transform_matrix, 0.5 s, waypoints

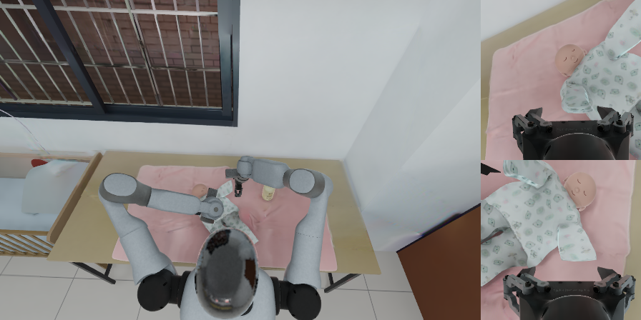R 566 25 220, 22 22 -95, 95 17 25, 102. L 433 202 227, 46 33 -82, -5 -92 -40, 92. Camera -128 -20 1312, 64 2 -77, 5 -100 2
right matrix: -0.213 0.953 0.217 0.566 0.962 0.166 0.216 0.025 0.170 0.255 -0.952 0.220; gripper: 0.102
left matrix: 0.888 -0.046 0.457 0.433 -0.219 -0.916 0.335 0.202 0.403 -0.398 -0.824 0.227; gripper: 0.092

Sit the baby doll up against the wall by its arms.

right matrix: -0.303 0.936 0.180 0.588 0.946 0.274 0.173 0.059 0.113 0.223 -0.968 0.216
left matrix: 0.911 -0.034 0.412 0.432 -0.205 -0.902 0.379 0.184 0.359 -0.429 -0.829 0.220; gripper: 0.091
